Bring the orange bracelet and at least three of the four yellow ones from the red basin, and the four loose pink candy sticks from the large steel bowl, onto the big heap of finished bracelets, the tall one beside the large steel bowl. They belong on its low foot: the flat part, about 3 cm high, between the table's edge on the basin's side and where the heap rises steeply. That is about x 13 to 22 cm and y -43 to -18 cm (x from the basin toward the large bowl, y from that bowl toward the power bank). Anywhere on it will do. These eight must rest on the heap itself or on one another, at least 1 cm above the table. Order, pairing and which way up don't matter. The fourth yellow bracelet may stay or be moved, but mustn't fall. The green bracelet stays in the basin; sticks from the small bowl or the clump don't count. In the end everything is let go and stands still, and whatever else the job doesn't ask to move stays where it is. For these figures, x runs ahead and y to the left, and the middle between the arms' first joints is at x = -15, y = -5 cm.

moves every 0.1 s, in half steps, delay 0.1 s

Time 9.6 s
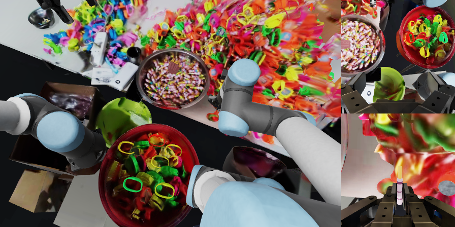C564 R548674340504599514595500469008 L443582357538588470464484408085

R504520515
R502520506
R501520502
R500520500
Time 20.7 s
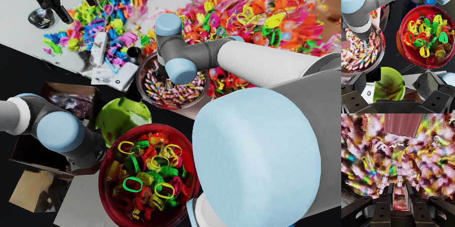C564 R495668364500600500599500486017 L443582357538588470464484408085

R502530499
R502532499
R502528499
R500520500
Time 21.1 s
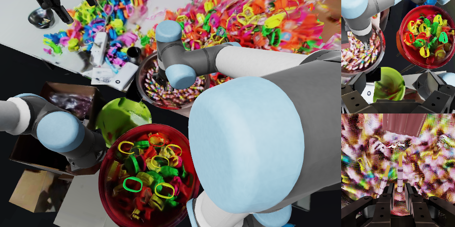C564 R495674364500600500599500487017 L443582357538588470464484408085

R502516499
R502512499
R502506499
R500502500500500500483
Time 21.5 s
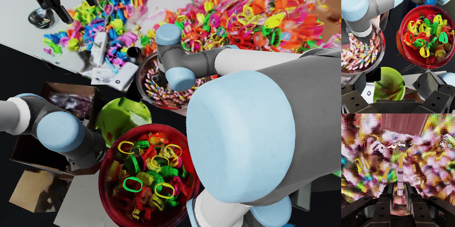C564 R495676364500600500599500487017 L443582357538588470464484408085

R500502500500500500483
R500500500500500500484
R502498499500500500493
R502476499500500500492
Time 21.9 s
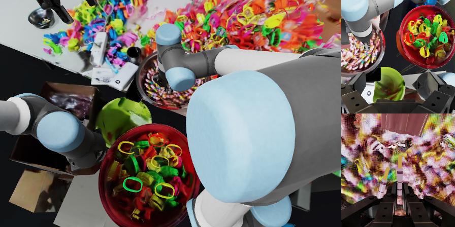C564 R495676364500600500599500487007 L443582357538588470464484408085

R500454500500500500492
R508424491
R516410482503502500492
R537404453504504499492
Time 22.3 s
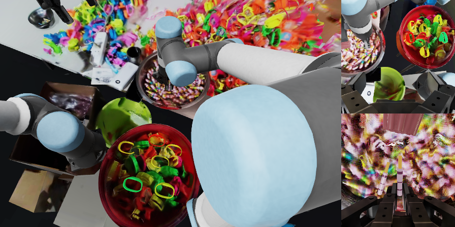C564 R496667362500600499599500487007 L443582357538588470464484408085

R549408433507508499492
R538442449506506498492
R518474481
hold
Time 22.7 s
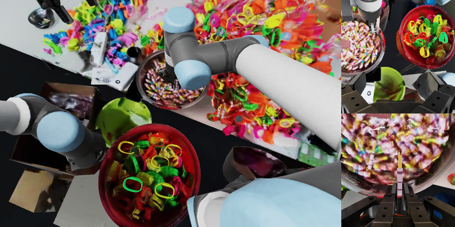C564 R503654353501600503599500483007 L443582357538588470464484408085

hold
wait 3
R516504500
R556514499504504502493
R609530492505506503493
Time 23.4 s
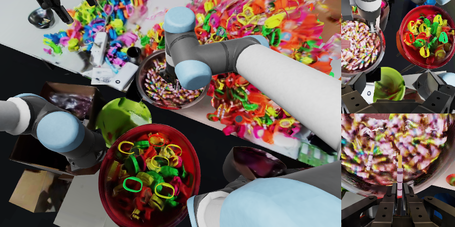C564 R505654353501600503599500483007 L443582357538588470464484408085

R655546479508510501493
R675558460510512500493
R675566440512514498493
R656566426510514497493
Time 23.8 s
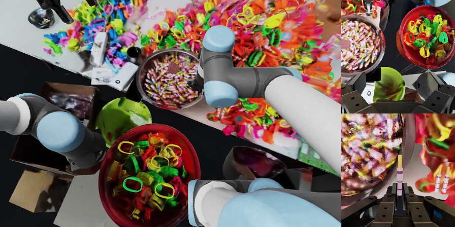C564 R532663349501600508597501477007 L443582357538588470464484408085

R627562425509512495493
R593550434506508495493
R556534455505506496493
R524516478
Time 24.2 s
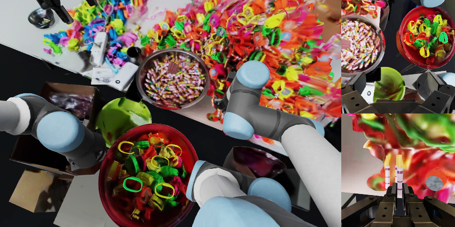C564 R554673336504599514595500470007 L443582357538588470464484408085

R503504495
hold
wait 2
R501510507
R504520515
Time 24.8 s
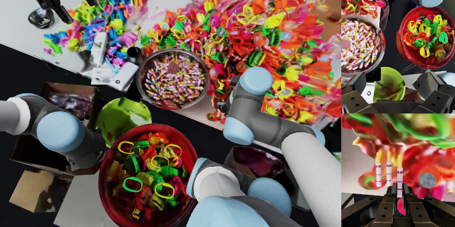C564 R555675335505599514595500469007 L443582357538588470464484408085

R503520513
R501520504
R500522500
R499522498
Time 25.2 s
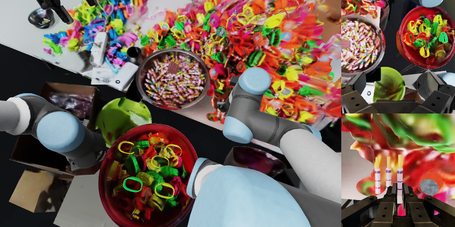C564 R556678336505599515595500469007 L443582357538588470464484408085

R499514498
R499506498500498500514
R499504498498498501510
R499502498498500501510
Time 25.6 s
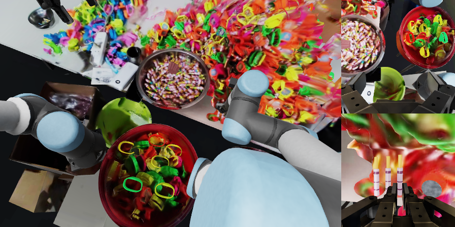C564 R556680337505599515595500469011 L443582357538588470464484408085

R500500497
R502478499
R500454500
R494444505
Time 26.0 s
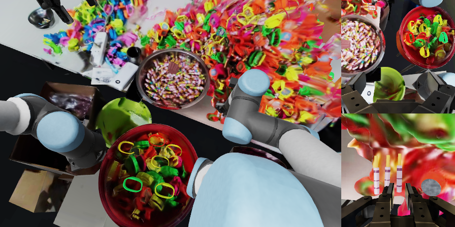C564 R556678336505599514595500469017 L443582357538588470464484408085

R488450507
R472452512
R461446516498502501500
R469462512
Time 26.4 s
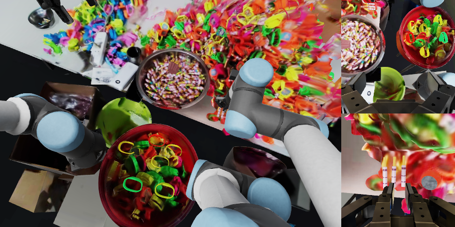C564 R553669338504599514595500469017 L443582357538588470464484408085

R487482506
hold
hold
R492496506
R475492523498502501500
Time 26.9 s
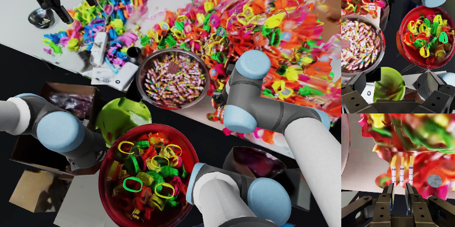C564 R550665339504599513595500468017 L443582357538588470464484408085

R447486545495502504500
R416484565492504506500
R386486575492506506500
R357494578491508505500
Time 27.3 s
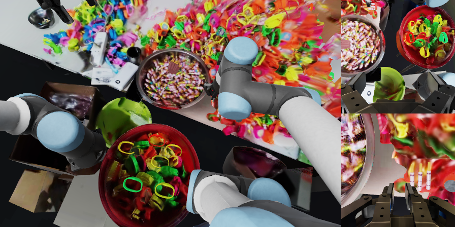C564 R539663347502599510594502466017 L443582357538588470464484408085

R335504573491508505500
R323514560488508504500
R323520544488506502500
R336526526490506500500
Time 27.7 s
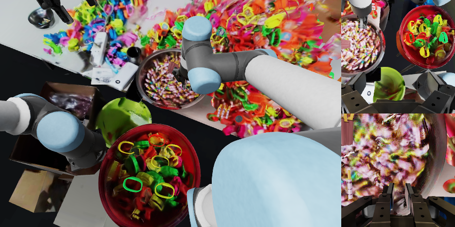C564 R510664360499600504592502462017 L443582357538588470464484408085

R366526512493504498500
R414520502
R462510500
R492504499
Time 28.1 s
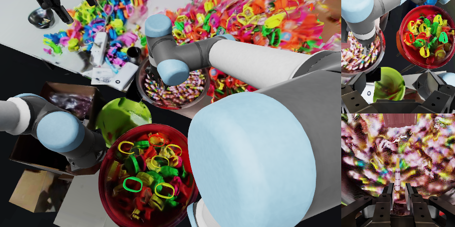C564 R488667363500600501591500459017 L443582357538588470464484408085

hold
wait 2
R502510506
R504520512498502501500
R507528515
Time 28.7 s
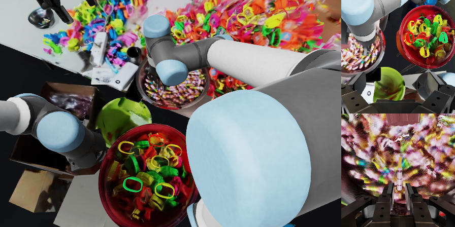C564 R488668363500600500591500459017 L443582357538588470464484408085

R506520511
R505522506
R502526503
R501528502
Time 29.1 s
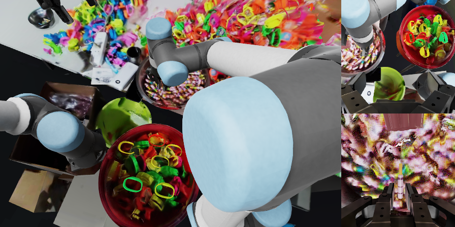C564 R488672365500600500591500459017 L443582357538588470464484408085

R503520500
R503516498
R503510498
R502506499
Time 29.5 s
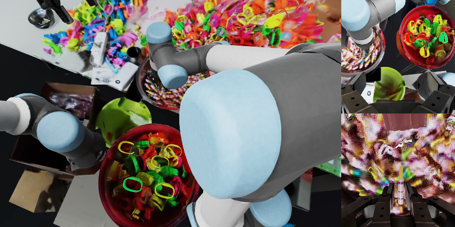C564 R488676365500600500591500459017 L443582357538588470464484408085

R502502499500500500482
R502502499500500500482
R502498499500500500483
R502496499500500500493
